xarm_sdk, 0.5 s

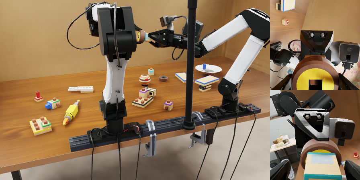R 198 45 323, 11 98 19, 95 -5 -30, 63. L 204 88 325, 11 -96 -25, 31 -20 93, 51. Camera -722 420 517, 87 -30 -40, -33 -95 -1
right.set_servo_cartesian([197.9, 45.2, 322.8, -57.8, -69.0, -37.0])
right.set_gripper_position(562)
left.set_servo_cartesian([204.1, 87.6, 324.8, 104.8, 16.0, 11.0])
left.set_gripper_position(452)

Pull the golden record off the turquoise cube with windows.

right.set_servo_cartesian([199.7, 46.6, 317.0, -61.2, -68.5, -33.8])
right.set_gripper_position(557)
left.set_servo_cartesian([198.4, 87.9, 325.9, 103.3, 17.0, 10.4])
left.set_gripper_position(100)
